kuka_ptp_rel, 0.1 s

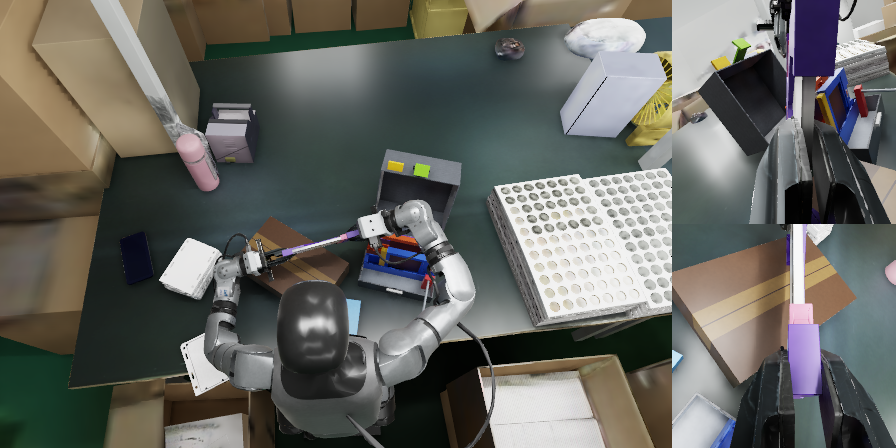R joints -67 -60 42 16 36 -6 74, 319 -70 224, 3 81 -58, 90 23 37, 14. L joints -31 41 -15 25 -46 -33 -74, 294 83 190, 17 -97 17, -90 -22 -37, 6. Camera -131 -30 1120, 47 0 -88, -5 -100 -2

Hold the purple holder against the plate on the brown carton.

R: GRIP(0.0)
L: PTP_REL {A1 0.05, A2 0.07, A3 -0.01, A4 -0.05, A5 -0.05, A6 -0.02, A7 0.01}
L: GRIP(0.0)
